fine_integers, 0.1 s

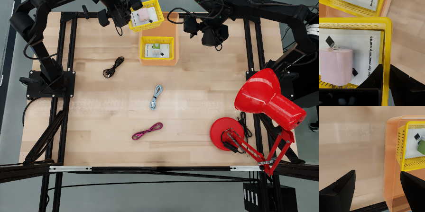R 169 -149 150, 2 33 -94, 2 94 33, 50. L 259 146 148, 10 -32 -94, -27 90 -33, 6. Camera -312 15 953, 22 -1 -97, 0 -100 1
16947,-14854,14965,395,30842,5299,4973,25889,14564,14795,-4378,30104,-5148,609

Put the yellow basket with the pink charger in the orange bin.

16948,-14854,14965,386,30856,5287,4964,28494,9523,14664,-1282,30636,-5380,0
